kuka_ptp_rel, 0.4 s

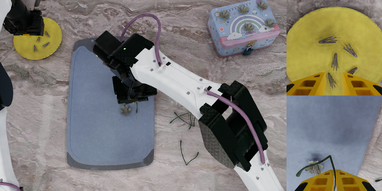R joints 47 133 114 -71 0 37, 307 29 58, 0 0 -100, 17 -98 0, 2. L joints 4 143 131 -69 1 4, 516 335 48, 13 0 -99, -1 -100 0, 19. Camera -1 -10 871, 36 2 -93, 1 -100 -2

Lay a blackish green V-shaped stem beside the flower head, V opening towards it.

R: PTP_REL {A1 0.02, A2 0.12, A3 -0.58, A4 0.67, A5 0.06, A6 1.84}
R: GRIP(0.0)
L: GRIP(19.1)
